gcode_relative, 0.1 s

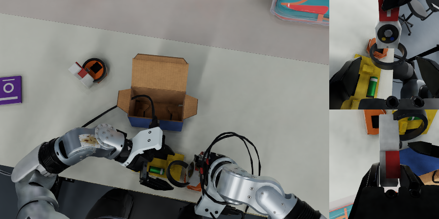R 220 -83 116, 28 29 -92, -6 96 28, 26. L 187 -16 81, -5 -87 -50, -87 -21 44, 80. Camera 115 -26 899, 24 7 -97, 28 -96 0

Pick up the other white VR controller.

T1 G91 G1 X0.0 Y0.0 Z0.0 A0.0 B0.0 C0.0 S14.3
T2 G91 G1 X-0.1 Y-2.4 Z-1.5 A0.0 B0.0 C0.0 S80.5
